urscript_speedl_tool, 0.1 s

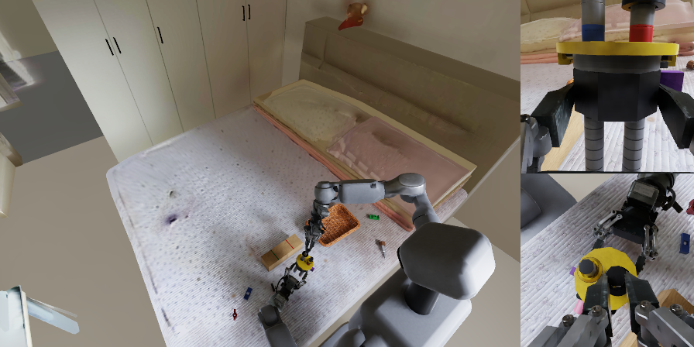R 230 1206 637, -22 81 -54, -98 -19 10, 16. L 213 1328 612, 59 -2 80, 80 15 -58, 64. Camera 1495, 0 73 69, 100 0 0

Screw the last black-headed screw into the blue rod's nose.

speedl(in_tool([0.000, -0.003, 0.003, 0.00, 0.00, 0.00]), a=5) # right
rq_move(255) # right
speedl(in_tool([0.000, 0.000, 0.000, 0.00, 0.00, 0.00]), a=5) # left
rq_move(126) # left
